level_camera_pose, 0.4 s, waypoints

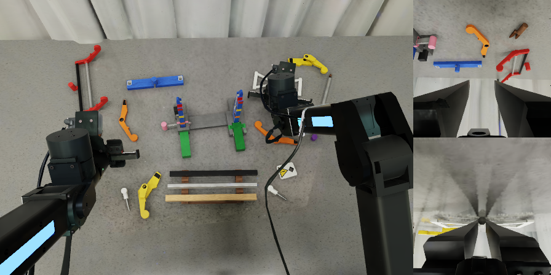R 213 749 455, 14 66 73, -98 1 18, 10. L -224 609 231, -4 73 69, -100 0 -7, 30. Camera 761, 0 93 38, 100 0 0
R553687364514566573402501518010 L444652308496573569400500493030

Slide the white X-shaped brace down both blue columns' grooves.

R552673363512568573405529488000 L444652308496573569400500493029
